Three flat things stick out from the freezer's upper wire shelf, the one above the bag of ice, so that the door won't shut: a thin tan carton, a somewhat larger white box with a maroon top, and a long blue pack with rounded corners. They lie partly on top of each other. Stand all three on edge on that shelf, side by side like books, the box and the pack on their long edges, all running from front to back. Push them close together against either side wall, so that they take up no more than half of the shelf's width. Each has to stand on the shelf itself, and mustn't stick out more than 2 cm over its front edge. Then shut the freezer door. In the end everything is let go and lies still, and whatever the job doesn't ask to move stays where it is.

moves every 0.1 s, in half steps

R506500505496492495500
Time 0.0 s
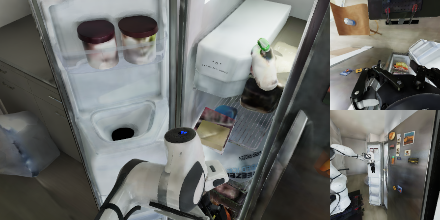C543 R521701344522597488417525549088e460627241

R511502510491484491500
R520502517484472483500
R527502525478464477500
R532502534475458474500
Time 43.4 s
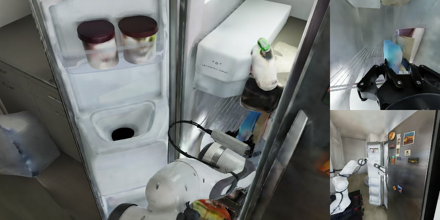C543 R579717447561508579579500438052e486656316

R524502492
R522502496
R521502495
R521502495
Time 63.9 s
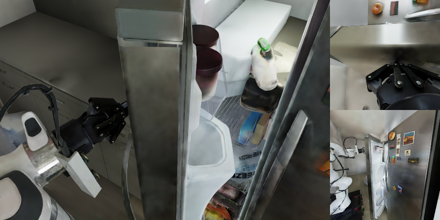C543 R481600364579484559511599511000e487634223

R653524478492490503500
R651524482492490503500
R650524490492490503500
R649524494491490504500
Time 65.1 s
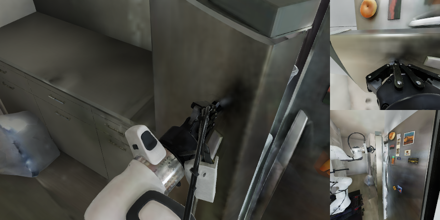C543 R526600365566484574510599512000e506650208

R624526564490486506500
R613526565490486506500
R602524569491488504500
R588524570491490504500
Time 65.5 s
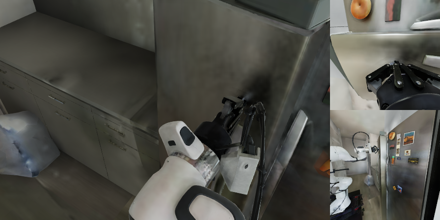C543 R539600370561486578507599512000e511652211

R575520568492490503500
R562520563492492503500
R544518554493494501500
R536518552493494501500
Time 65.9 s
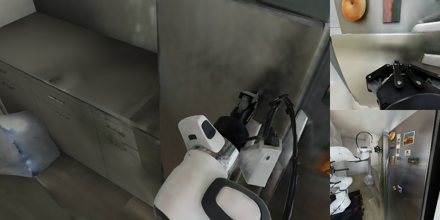C543 R546601374559487579506599512000e514651215

R529516549493494501500
R527516548493492501500
R524516549493492501500
R524516549494492499500
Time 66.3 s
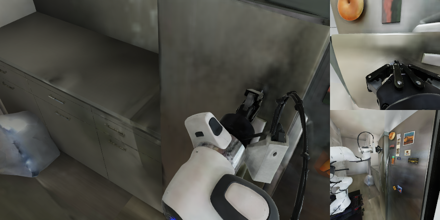C543 R550601376558487580506599511000e515651217

R523516550494492499500
R522516550494492499500
R517516545493492501500
R512516542493494501500
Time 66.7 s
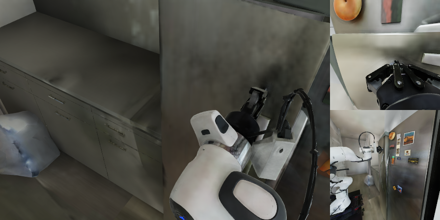C543 R552601377558487581506599511000e516651218

R508516538494494499500
R504516536494494499500
R504516536494494499500
R505516534496494500500
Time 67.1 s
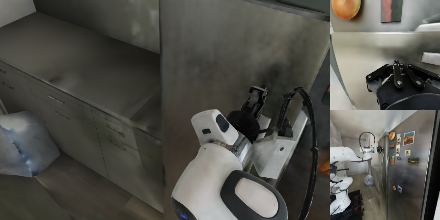C543 R552601378557488581506599511000e517651219

R504514531495496502500
R504512527
R502510522
R502508517
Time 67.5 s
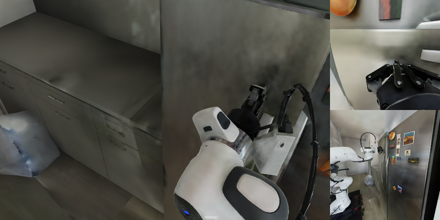C543 R553602381556489582506599510000e517650221

R501506512
R501504507
R499502502
R499502502
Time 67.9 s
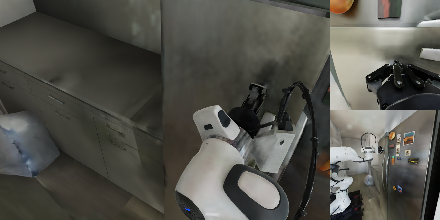C543 R553603382556489582506599509000e517649222

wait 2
R501502503
R503500504
R503500506
R503500506
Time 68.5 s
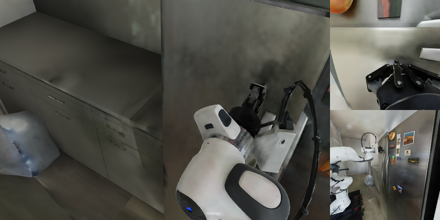C543 R553603382556490582506599509000e518649222

R503500508
R503500508
R503500508
R503500506
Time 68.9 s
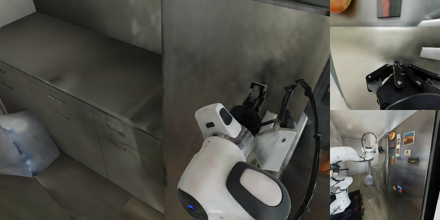C543 R554603383556490582505599508000e518649223

R503500506
R503498506
R503498506
R504498509
R506498510
R507498513
R509498514
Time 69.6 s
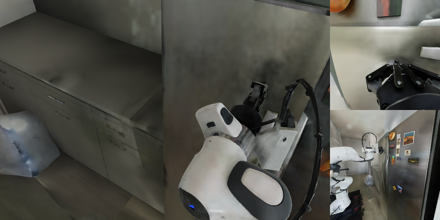C543 R554603384555490583505599509000e518649223

R500500500
hold
R499500497
hold
R491502486
R483504476
R470506453500500500540
R459508436500500500540
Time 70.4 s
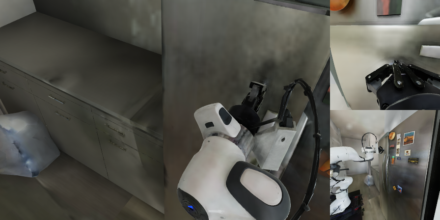C543 R552603383554490583505600508007e517649223

R461508428500502500540
R464510423500502500540
R469514425500504500540
R471514431500504500540
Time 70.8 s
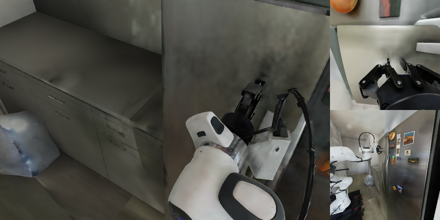C543 R548603378554490584506599508044e515650217

R474514437500504500540
R478514442500504500539
R484512449500504500530
R486512450500506500520
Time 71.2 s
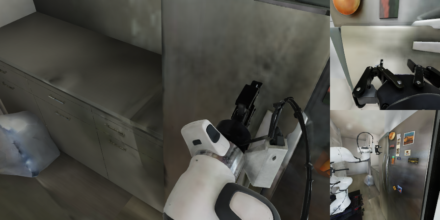C543 R545603374553490584506599508080e514652214

R486510450500506500511e482520457
R486510450500506500500
R484508449500506500500
R485508454500506500500
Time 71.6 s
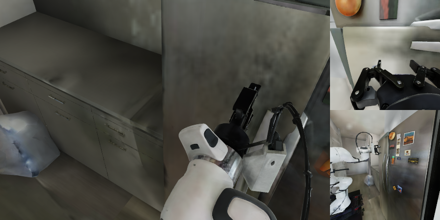C543 R544604372553490584505600508087e513653212

R490508459500506500500
R492508462500506500500
R493508465500506500500
R493508465500506500500
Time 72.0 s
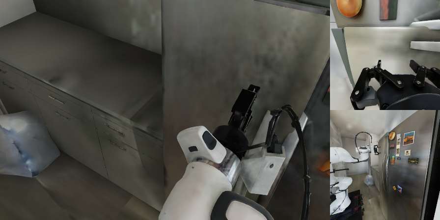C543 R543604370553490584505600508087e512653210

R496508469
R499506477
R499504488
hold
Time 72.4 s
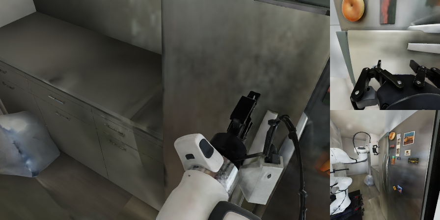C543 R543605366555490583505600508087e511655207

R500500504
R501498507
R501498507
R499496506
R499496506
R499496506
R499496506
R499496506
R502496505
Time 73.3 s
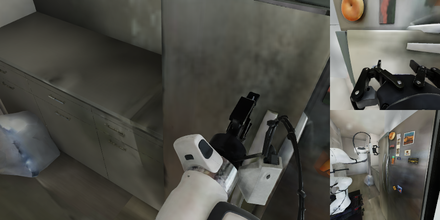C543 R542605366555490583505600508087e511655207

R502496505
R503496504
R504498502
hold
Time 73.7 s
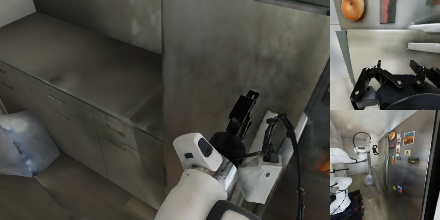C543 R542605367555490583506600508087e511655207

hold
hold
hold
hold
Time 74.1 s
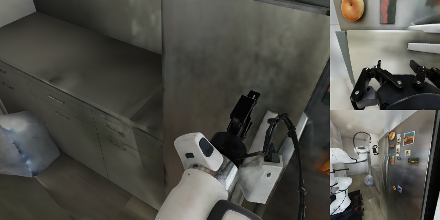C543 R543605367555490583505600508087e511655207

hold
hold
hold
hold
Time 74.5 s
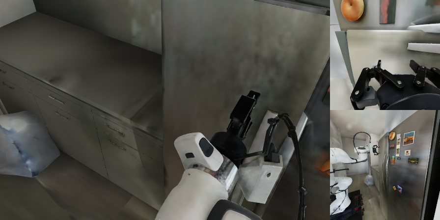C543 R543605367555490583505600508087e511655208

hold
hold
hold
hold
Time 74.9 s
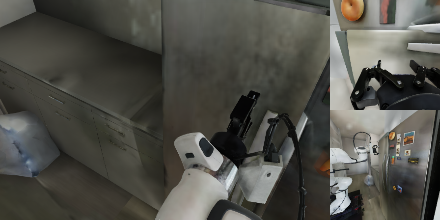C543 R543605367555490583505600508087e511655208

done
